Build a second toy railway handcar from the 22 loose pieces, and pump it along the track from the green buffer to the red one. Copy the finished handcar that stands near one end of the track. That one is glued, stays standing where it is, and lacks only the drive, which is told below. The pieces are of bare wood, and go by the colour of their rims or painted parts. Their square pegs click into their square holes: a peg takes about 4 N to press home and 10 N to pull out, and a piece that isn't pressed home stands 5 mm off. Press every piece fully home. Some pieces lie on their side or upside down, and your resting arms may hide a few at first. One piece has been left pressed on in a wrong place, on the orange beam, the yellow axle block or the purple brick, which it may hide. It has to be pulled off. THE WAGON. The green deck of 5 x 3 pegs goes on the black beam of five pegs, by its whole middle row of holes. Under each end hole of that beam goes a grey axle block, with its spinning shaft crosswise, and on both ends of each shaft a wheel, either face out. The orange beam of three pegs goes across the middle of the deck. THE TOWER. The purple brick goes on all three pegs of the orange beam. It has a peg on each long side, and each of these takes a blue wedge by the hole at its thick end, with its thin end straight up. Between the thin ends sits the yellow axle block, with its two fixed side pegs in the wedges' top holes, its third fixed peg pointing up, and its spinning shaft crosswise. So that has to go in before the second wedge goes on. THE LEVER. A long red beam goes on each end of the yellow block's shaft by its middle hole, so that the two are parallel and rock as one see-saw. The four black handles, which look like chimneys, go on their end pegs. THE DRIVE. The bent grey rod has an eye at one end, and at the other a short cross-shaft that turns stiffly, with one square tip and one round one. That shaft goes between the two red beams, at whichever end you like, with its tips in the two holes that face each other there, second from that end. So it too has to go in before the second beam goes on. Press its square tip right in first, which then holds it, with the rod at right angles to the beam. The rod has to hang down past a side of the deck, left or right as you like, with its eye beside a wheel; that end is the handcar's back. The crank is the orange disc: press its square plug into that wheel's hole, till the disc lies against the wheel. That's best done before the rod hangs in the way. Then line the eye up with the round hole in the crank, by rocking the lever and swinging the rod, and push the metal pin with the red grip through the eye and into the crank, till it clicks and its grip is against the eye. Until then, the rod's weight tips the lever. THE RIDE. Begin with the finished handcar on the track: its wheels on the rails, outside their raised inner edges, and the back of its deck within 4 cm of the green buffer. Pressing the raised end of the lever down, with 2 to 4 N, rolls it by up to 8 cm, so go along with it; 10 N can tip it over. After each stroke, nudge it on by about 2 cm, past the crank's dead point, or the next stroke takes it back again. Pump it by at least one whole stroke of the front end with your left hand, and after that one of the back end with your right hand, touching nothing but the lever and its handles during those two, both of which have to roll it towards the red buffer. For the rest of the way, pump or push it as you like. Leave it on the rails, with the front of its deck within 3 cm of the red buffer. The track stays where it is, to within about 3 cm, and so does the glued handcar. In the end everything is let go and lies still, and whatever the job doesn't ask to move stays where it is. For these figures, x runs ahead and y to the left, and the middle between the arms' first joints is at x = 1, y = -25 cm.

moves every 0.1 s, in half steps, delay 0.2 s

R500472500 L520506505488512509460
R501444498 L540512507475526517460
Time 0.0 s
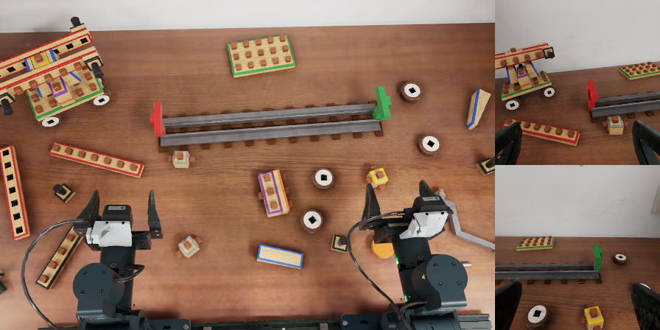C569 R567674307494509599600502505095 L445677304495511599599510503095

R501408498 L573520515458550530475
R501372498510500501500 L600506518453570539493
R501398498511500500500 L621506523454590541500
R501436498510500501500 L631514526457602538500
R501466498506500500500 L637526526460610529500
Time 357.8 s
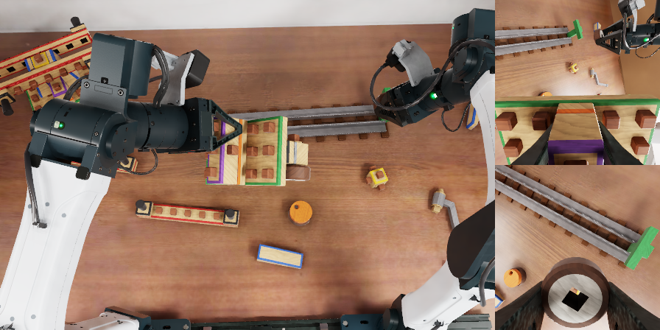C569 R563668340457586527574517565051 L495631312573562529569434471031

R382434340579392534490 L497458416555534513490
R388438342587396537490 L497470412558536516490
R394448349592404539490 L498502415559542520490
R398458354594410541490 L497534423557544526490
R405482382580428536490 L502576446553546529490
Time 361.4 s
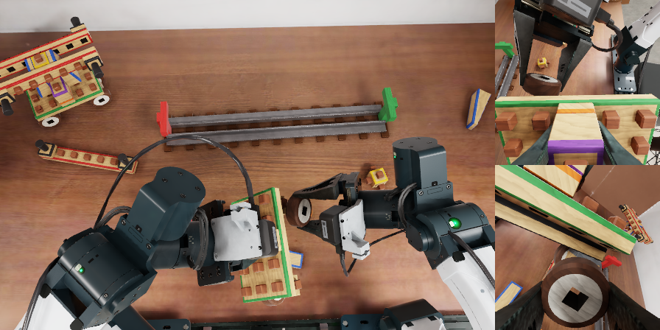C569 R520657290408538509485443581051 L507646276578562513513504401031

R496502511499504496490
R495502513499504496490
R494500517499504496490
R493500519498504495490
R495498521498504495490
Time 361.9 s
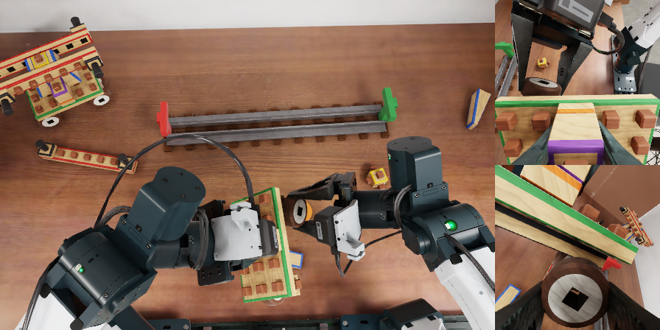C569 R519657290408538509484442580051 L507646276578561513513504401031

R497494520499506496490
R498490518503506497490
R499490516503504497490
R499490515
R499490515
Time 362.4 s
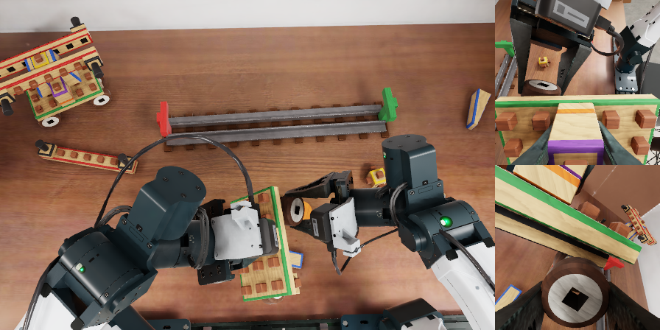C569 R518658291408539509484444581051 L507646277577562513514504401031

R499490515
R500492513
R501494509
R501496504
hold
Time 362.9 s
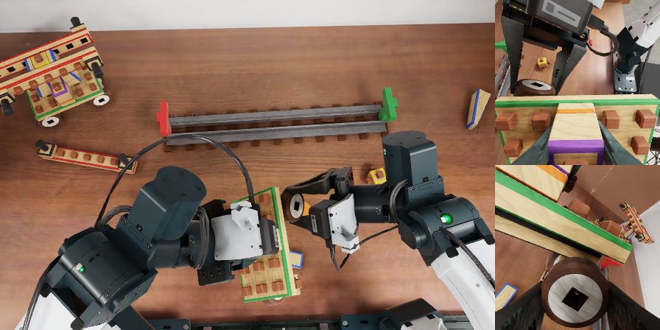C569 R518657293409540510484443581051 L507646276578562513513504401031

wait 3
R499500502
R497498503
R496498505
R494496506
R493496508
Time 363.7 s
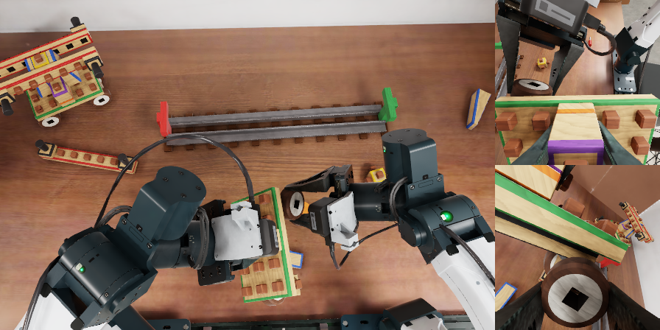C569 R518656293409540510484444581051 L508646276578562513513504401031

R493494508
R493494508
R492492510
R493492508
R495492507
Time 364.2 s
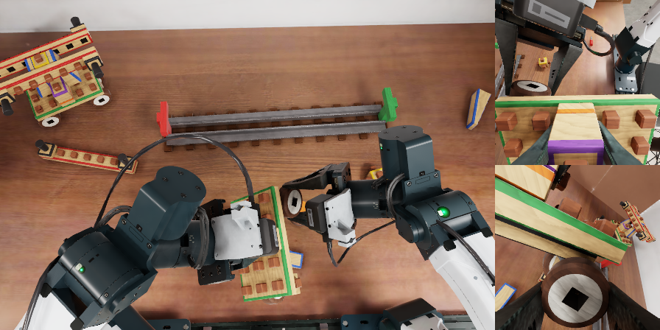C569 R517657294409541510484445582051 L507646277577562514514504401031

R496492505 L501500496
R496492505 L501500496
R496492505 L501500496
R496492505 L501500496
R497494503 L501500496
R499494504 L502500494
